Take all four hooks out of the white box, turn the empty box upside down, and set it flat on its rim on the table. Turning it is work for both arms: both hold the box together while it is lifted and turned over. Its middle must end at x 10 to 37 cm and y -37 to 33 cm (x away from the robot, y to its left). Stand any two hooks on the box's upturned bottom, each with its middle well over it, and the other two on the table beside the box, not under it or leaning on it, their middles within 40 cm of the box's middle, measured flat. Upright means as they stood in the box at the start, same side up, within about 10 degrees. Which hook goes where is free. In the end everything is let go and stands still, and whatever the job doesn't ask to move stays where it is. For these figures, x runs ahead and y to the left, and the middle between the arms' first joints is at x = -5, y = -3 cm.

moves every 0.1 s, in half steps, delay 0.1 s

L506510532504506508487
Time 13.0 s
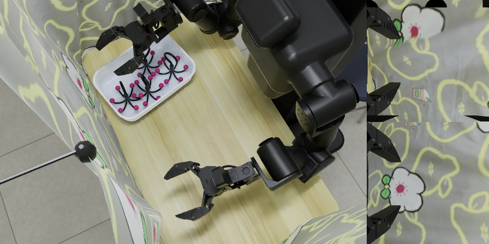C568 R430759403421524444443501582108e536793469 L483770299410530469469502595108e604796347

L510522563510510514487
L519542593523514514466
L521546605532516517472e600466571
L522548607545514511460e583466559
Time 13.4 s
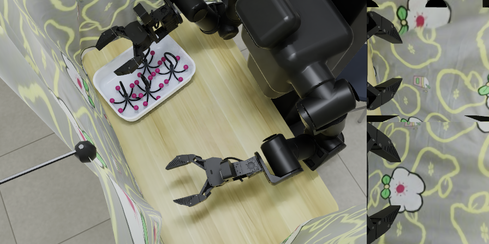C568 R430759403421524444443501582108e536793469 L485773312404521479477489597085e614793358

L522556603552514503468
L514542606554512496464
L511540610555514487476e521488514
L508534613551516480484e503500491
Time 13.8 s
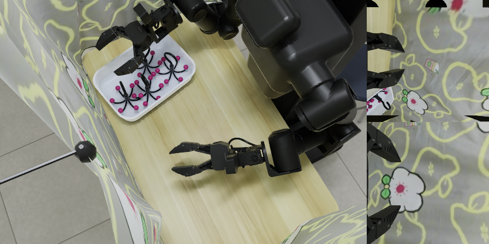C568 R430759403421524444443501582108e536793469 L488782334403525497486453587041e624789369

L506540610548518472493
L499536608542520470500
L492536601539520467500e447526471
L487538604536522464500e433528462
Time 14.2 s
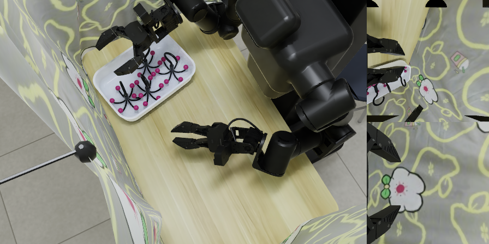C568 R430759403421524444443501582108e536793469 L489790358411541521483428568030e619791367

L485542609533524461500
L479540609530526455500
L475534608529526453500e411518439
L475528591523524459500e421510428
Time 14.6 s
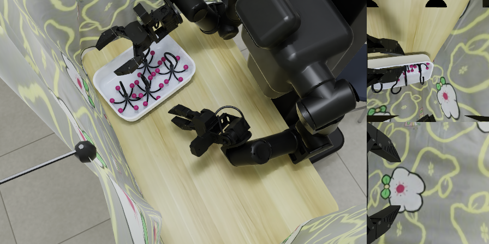C568 R430759403421524444443501582108e536793469 L487798379433558546468421553030e604796360

L480528576514522465500
L486514542507512481500
L492502516501504496500e486500485
Le501500485
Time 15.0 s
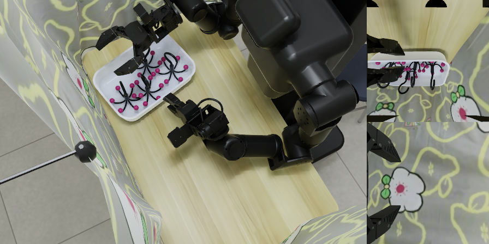C568 R430759403421524444443501582108e536793469 L483802391451564559459423549030e592797352

hold
hold
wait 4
L491510507
L480518514
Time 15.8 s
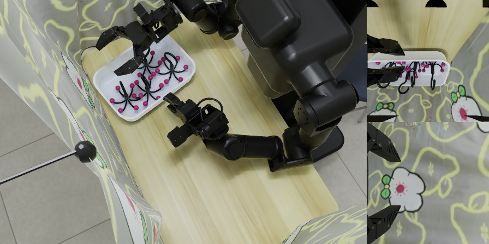C568 R430759403421524444443501582108e536793469 L483802392450564558459424550030e592797350

L473528524e485498476
Re491496526 L469530529e483496464
Re489494532 L474534525499502497493
R495504507 L478530526501502498493
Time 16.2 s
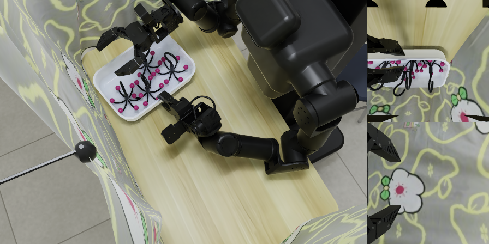C568 R431759403421523444442502582108e536792470 L477807396450564558459423550030e589796346

L483522518501500498491e488496475
L491514514501500498494e493494459
Re488492536 L498510506
Re483490543 L502506507
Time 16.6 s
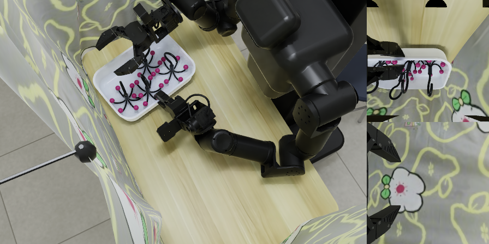C568 R430759403421523444442502582108e535792472 L474811399450564558459424549021e586796342

R498502506 L501504504500500500479e498494470
L499504502500500500480e497492461
Re486490533 L515500482500504500487
Re484488541 L528498463502506501492
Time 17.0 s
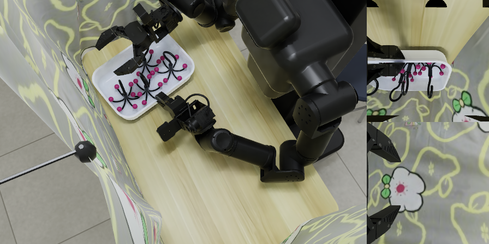C568 R430759403421524444442501582108e534791477 L475812399451565558459424550008e587794337

R514512509503492499500 L534498440500506500492
R532520511503482497500 L536498432500506500492
R544526519505478498500 L541500423500506500492
R552528522507474498500e543450608 L546500416500506500492
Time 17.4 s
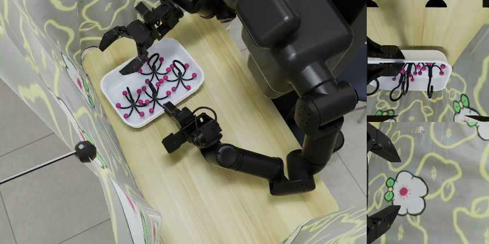C568 R435762404426525437435501576108e537787487 L482812388455564562462424552008e592792327

R560536523508470496500e548436612 L547500413500506500492
R563542526508470494500 L547500413500506500492
R562544528509470493500 L547500415500508500492
R561540525508470494500 L547500413500508500492
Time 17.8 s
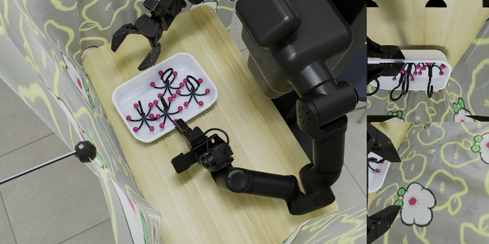C568 R448768407444530423419498559108e547777505 L493812372458564564466423554008e600785315

R559538525508470496500 L545500412501506498492
R560538523506470494500 L545500412501506498492
R557536524506470494500 L541500417499504497493
R555534523504470495500e513442543 L538502422499504497493
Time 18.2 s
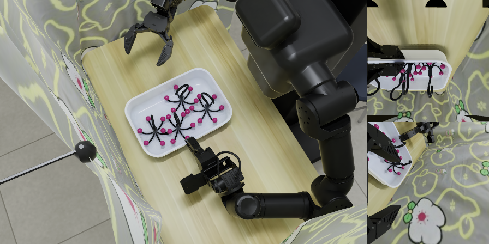C568 R462777412465537414407497537108e556766515 L503811356463564567470423557008e606776305

R552530520504472495500 L531500435
R548528519504474495500 L527500441501502498493
R540518514501478496500 L514502465
R532514511501482496500 L502502482e504476482
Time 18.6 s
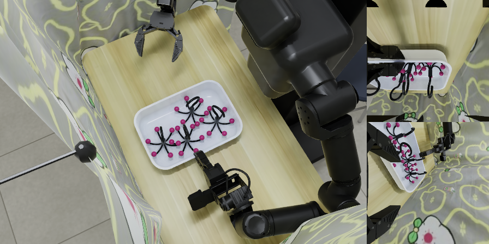C568 R474784417486542411401499515108e559758520 L510811345466564569472423557008e609770300

R514500503499492497500 L497500490500498500521e504478482
R495490496 L497500490498498499521
R490486492494502500500 L498500495498498499518
R491486490494502500500 L497500497500498500507
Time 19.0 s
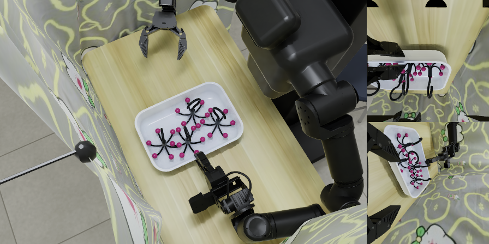C568 R478787419492545411400500508108e559756522 L511811343466564569472423557023e610768298

R493484491494502500500 L497500497
R493484491494502500500 L497498497
R494490494
R494494498
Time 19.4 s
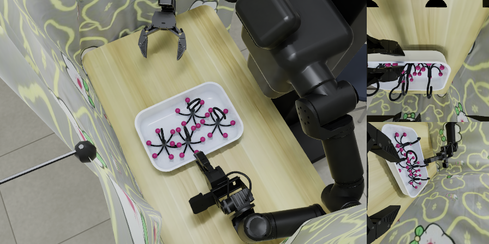C568 R477786418492543410400500509108e558755522 L510812343465564568471423557027e610768298

R498496499
hold
hold
hold
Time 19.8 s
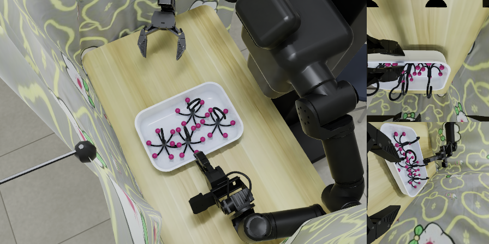C568 R477785418492542410400500509108e558755522 L510811343465564568471423557027e611767298

R510502495496498499500 L505484485497498501500
R520504492494496498500 L512468472496494505500
R524508491493494495494 L511466468488484517500
R522508493493494495494 L509470475485476526500
R522508491494494498490 L506476489482472534509
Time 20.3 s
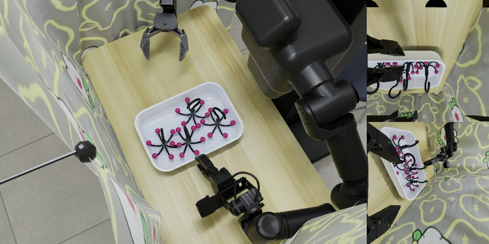C568 R480786416495539408400502506106e559755522 L512806338455565562473424560027e618767301

R527508490492494497492 L501480492476468538509
R529508489492494497491 L501476496476474538513e561562653
R529510489493494495493 L501474496476478538509e544542647
R530510487492492497492 L501478498480492533513
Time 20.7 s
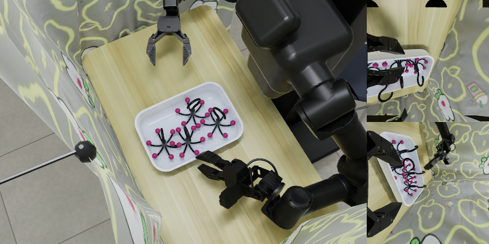C568 R485787414500534406400503501095e561756521 L511802336428557540481429568038e632779326

R530510487492492497494 L502478505481504530510
R528510486492492497493 L500482500483518526516
R525508488492492499500 L501482509487528525512e523472464
R524508485492492499500 L500490506485536524513e522462436
